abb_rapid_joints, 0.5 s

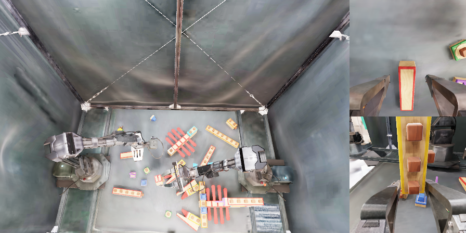R joints 2 22 36 -16 -59 10, -66 69 146, -26 97 -3, 97 26 -2, 30. L joints 23 -3 39 0 52 13, 109 206 59, 0 -3 -100, -99 -15 1, 56. Camera -220 17 1235, 43 -1 -90, 2 -100 2
T_ROB_R: MoveAbsJ [1.9,22.3,35.9,-16.0,-59.3,9.7], vmax, fine, tool0;
T_ROB_R: g_MoveTo 29.6;
T_ROB_L: MoveAbsJ [22.6,-3.0,39.0,0.4,52.2,12.7], vmax, fine, tool0;
T_ROB_L: g_MoveTo 56.3;

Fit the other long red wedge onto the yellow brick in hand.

T_ROB_R: g_MoveTo 0.0;
T_ROB_L: MoveAbsJ [22.9,-1.8,40.0,1.0,51.6,12.6], vmax, fine, tool0;
T_ROB_L: g_MoveTo 57.6;
